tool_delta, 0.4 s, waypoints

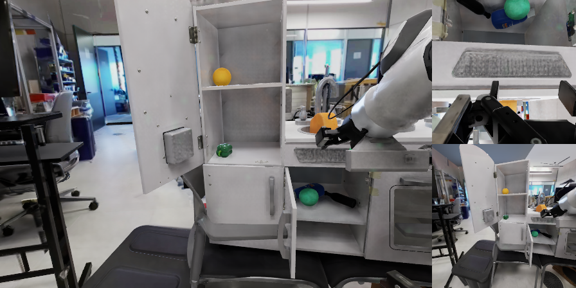R 299 178 587, 4 55 83, -100 -3 6, 71. Camera 173, -2 25 97, 100 6 0

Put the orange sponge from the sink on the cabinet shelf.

R414482501503503498501
